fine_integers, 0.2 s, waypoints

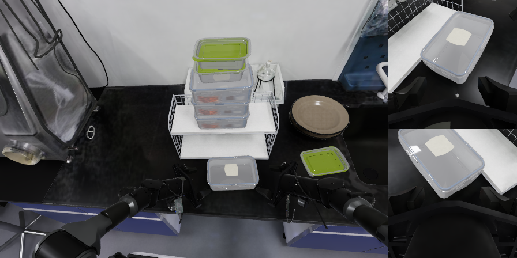R 320 -127 103, 43 60 -68, 85 -51 9, 85. L 298 113 101, 49 -57 -66, -80 -59 -9, 84. Camera 3 5 813, 59 18 -79, 12 -98 -13
31968,-12664,10307,-22480,-13321,-10501,8493,29779,11332,10078,23110,-12291,10993,8377

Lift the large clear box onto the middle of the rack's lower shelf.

31982,-12735,10202,-22492,-13303,-10449,8535,29769,11210,10097,23065,-12250,10956,8506
